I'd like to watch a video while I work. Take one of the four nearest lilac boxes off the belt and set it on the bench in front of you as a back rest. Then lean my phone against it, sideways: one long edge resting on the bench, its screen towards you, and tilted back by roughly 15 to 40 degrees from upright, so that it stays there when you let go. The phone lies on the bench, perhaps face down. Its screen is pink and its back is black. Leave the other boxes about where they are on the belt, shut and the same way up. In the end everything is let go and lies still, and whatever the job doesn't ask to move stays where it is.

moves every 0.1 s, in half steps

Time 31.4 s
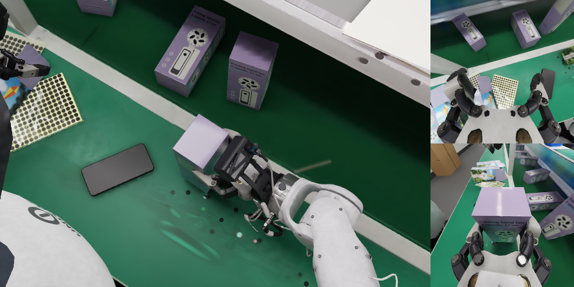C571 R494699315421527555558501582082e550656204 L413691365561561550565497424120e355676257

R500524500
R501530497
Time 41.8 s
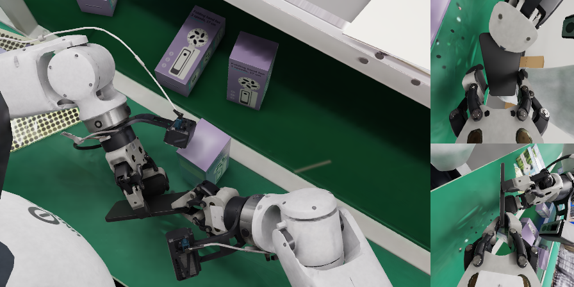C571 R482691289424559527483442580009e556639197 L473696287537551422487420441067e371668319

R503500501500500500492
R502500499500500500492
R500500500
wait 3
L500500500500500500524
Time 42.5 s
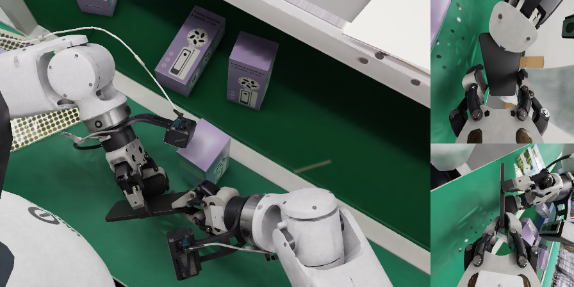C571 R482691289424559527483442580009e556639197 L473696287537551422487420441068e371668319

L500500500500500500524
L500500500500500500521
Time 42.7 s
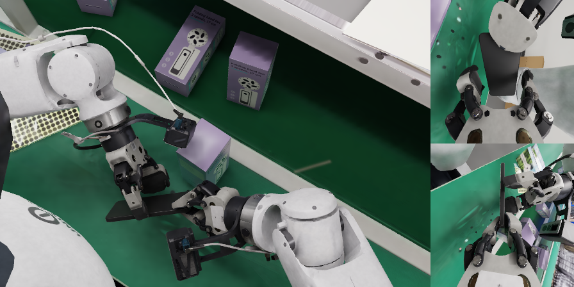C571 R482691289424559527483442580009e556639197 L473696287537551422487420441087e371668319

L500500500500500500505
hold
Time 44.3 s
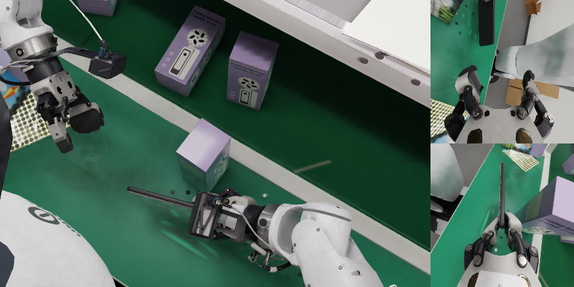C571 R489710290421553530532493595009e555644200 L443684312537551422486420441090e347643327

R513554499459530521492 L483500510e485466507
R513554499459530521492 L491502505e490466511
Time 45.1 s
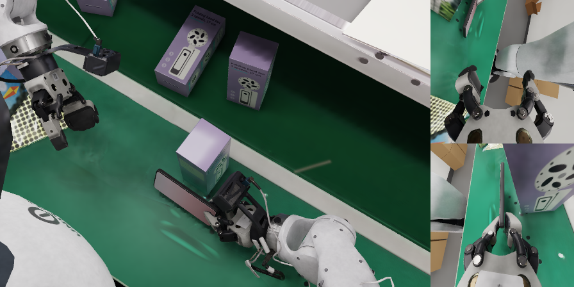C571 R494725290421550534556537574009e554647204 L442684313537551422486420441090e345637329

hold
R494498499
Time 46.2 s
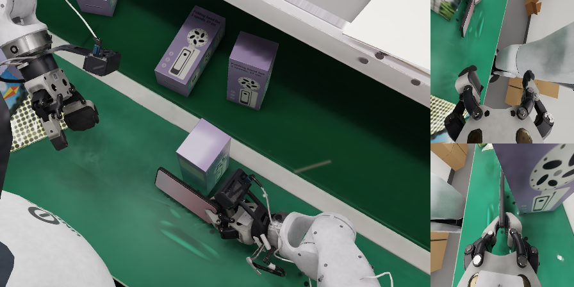C571 R495727292420550534555538575009e554649207 L442685313537551422487420441090e345637329

R516530523
R511522514
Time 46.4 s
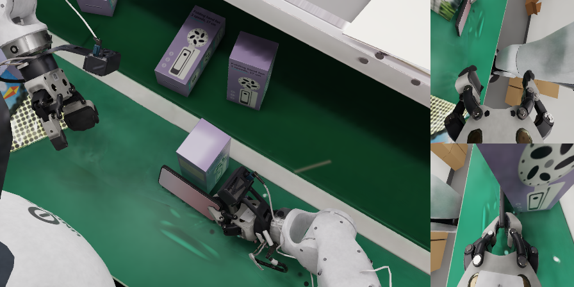C571 R496730294420550533555538575009e553650209 L442685313537551422487420441090e345637329

R504512507
R501504502
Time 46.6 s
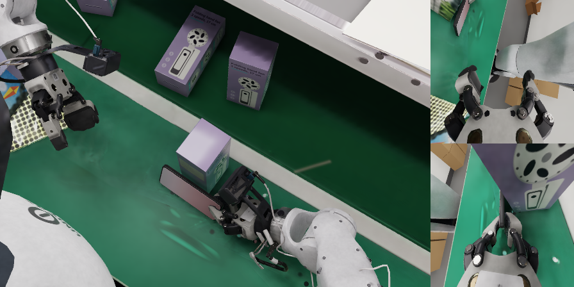C571 R497731294420550534555538574009e553651210 L442685313537551422487420441090e345637329

Re504492507
Re504492507
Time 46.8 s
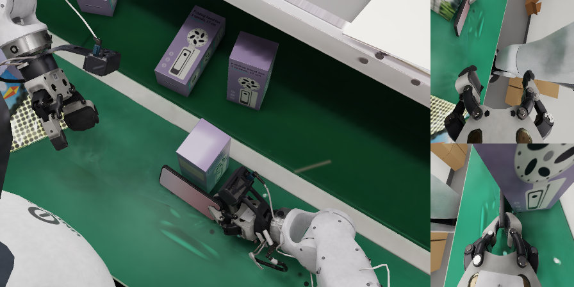C571 R496731294420550533555538575009e553650210 L442685313537551422487420441090e345637329

R504498502
R502498503
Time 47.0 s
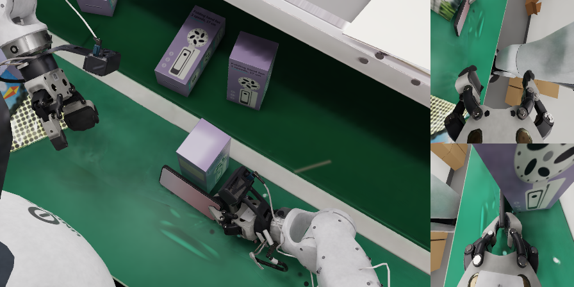C571 R496731294420550533555538575009e553650210 L442685313537551422487420441090e345637329

hold
hold
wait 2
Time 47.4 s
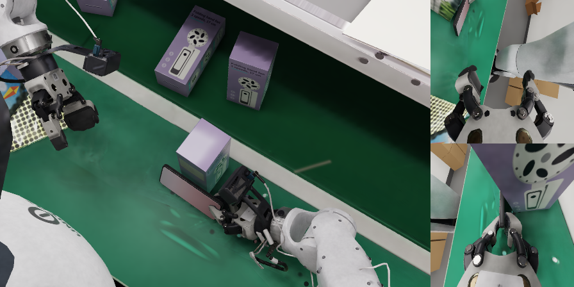C571 R497731294420550534555538575009e553650210 L442685313537551422487420441090e345637329

R500500500500500500526
R500500500500500500526
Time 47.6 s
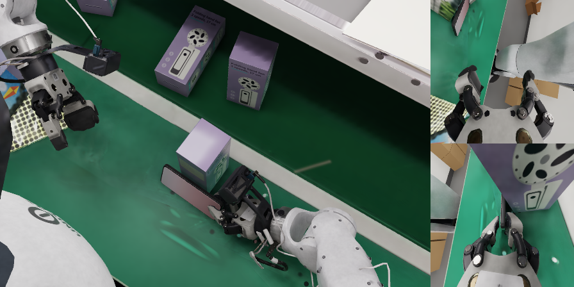C571 R497731295420550534555538574013e553650210 L442685313537551422487420441090e345637329

R502500499499500498521
R502502499499500498505
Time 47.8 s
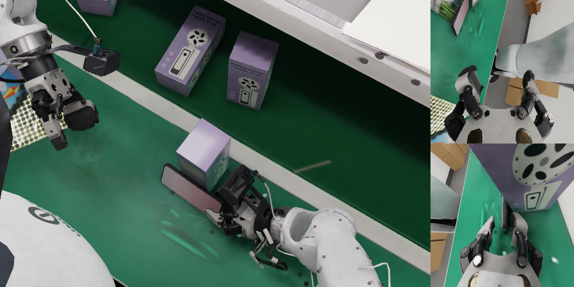C571 R497731295420550534555538574034e553650210 L442685313537551422487420441090e345637329

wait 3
R503500498
R507496496
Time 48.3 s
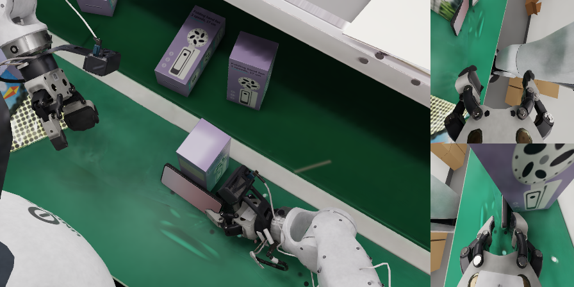C571 R497731294421550534555537574034e553649210 L442685313537551422487420441090e345637329

R526484489
R541474482
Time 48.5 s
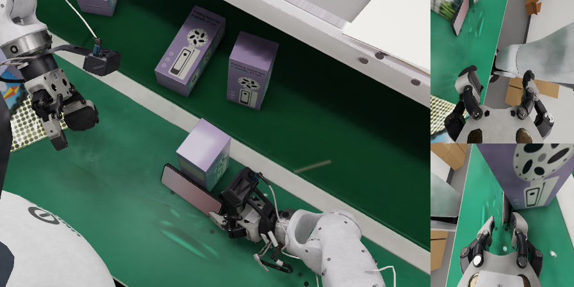C571 R500729293420551533555538574034e554648208 L442685313537551422487420441090e345637329

R560452480
R566432478
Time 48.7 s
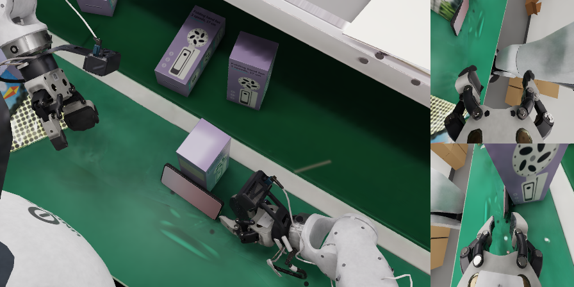C571 R506724290420550533555538574034e555645205 L442685313537551422487420441090e345637329

R554440485
R534456491
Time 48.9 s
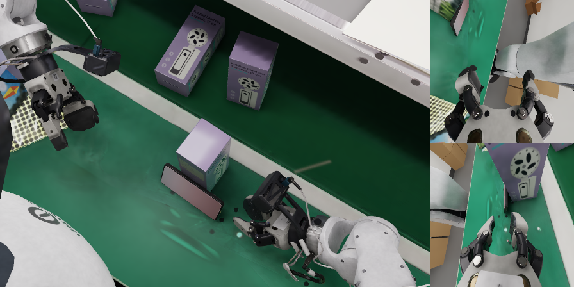C571 R511719288421551534556538574034e556641202 L442685313537551422487420441090e345637329

R513476494
R504490500
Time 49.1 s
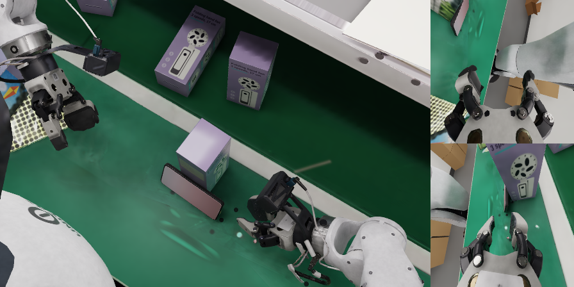C571 R512717288421551534556537574034e557639201 L442685313537551422487420441090e345637329

hold
hold
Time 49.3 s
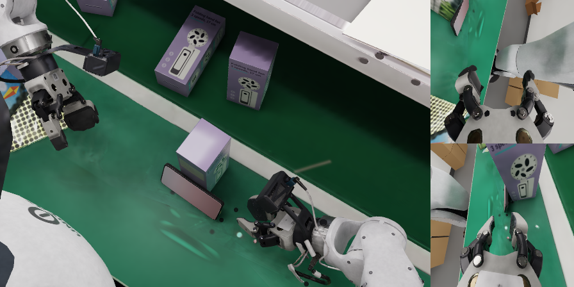C571 R512717288421551534556537574034e557639201 L442685313537551422487420441090e345637329

hold
hold
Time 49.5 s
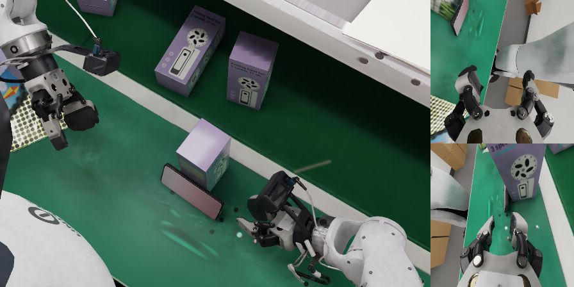C571 R512717288421551534556537574034e557639201 L442685313537551422487420441090e345637329

hold
hold
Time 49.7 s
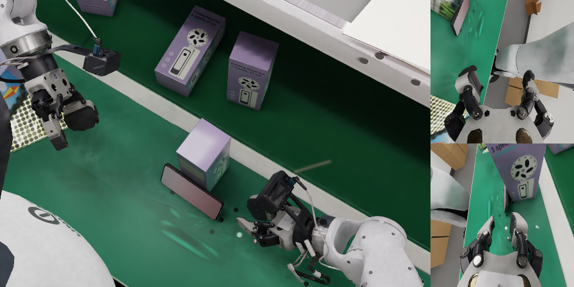C571 R512717288421551534556537574034e557639201 L442685313537551422487420441090e345637329

hold
hold
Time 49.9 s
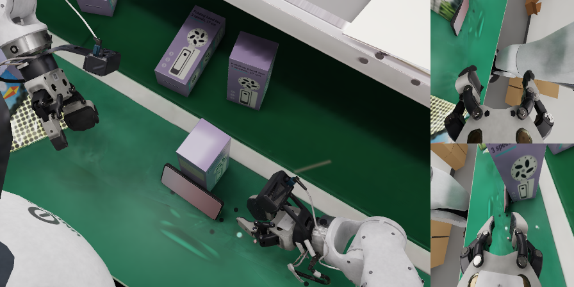C571 R512717288421551534555537574034e557639201 L442685313537551422487420441090e345637329

hold
hold
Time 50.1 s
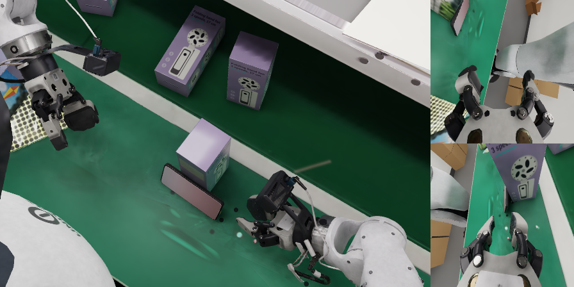C571 R512717288421551534555537574034e557639201 L442685313537551422487420441090e345637329

hold
hold
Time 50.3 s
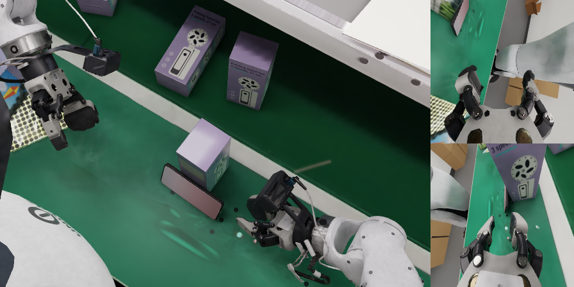C571 R512717288421551534555537574034e557639201 L442685313537551422487420441090e345637329

done
